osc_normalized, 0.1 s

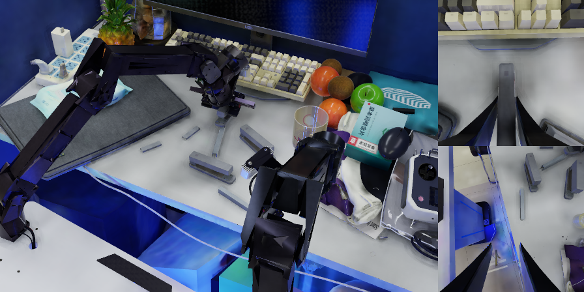R 263 -153 100, 8 57 -82, 99 -15 -1, 39. L 559 115 23, 49 3 -87, 11 -99 2, 27. Camera -461 -510 1024, 61 39 -69, 54 -84 0

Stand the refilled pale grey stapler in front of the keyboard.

[0.000, 0.000, 0.000, 0.000, 0.000, 0.000, 0.09, 0.001, 0.001, -0.013, 0.000, 0.000, 0.000, 0.64]
